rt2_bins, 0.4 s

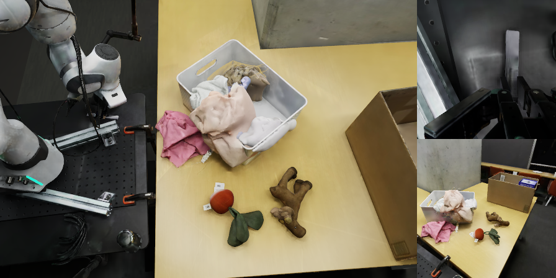R 166 223 15, -32 -3 -95, 17 98 -9, 16. Camera 530 -433 1041, 3 45 -89, 100 -7 0

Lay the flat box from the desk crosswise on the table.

0 128 128 158 128 128 128 255
